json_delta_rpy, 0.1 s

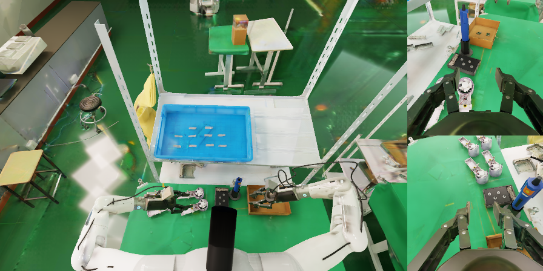R 366 -214 252, 14 77 -63, 97 -23 -6, 40. L 371 111 230, 22 -87 -44, -96 -27 5, 61. Camera -78 49 1335, 63 -1 -78, -1 -100 1

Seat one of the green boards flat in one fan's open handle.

{"right": {"position": {"x": 2.4, "y": -10.5, "z": -9.6}, "rotation": {"roll": -2.6, "pitch": 0.4, "yaw": -0.4}}, "left": {"position": {"x": 0.4, "y": 3.9, "z": -10.5}, "rotation": {"roll": 1.5, "pitch": 0.0, "yaw": 0.0}, "grip": 0.63}}
